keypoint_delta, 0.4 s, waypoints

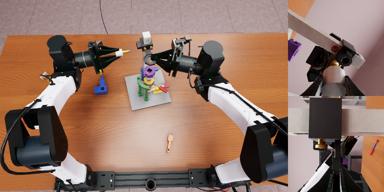R 39 496 346, -97 3 26, 3 100 0, 8. L -96 508 372, 97 1 24, -12 -84 52, 24. Camera 795, 1 93 38, 100 -1 0

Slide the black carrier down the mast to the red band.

R500512498502503505501488506 L500500500503520488497480512
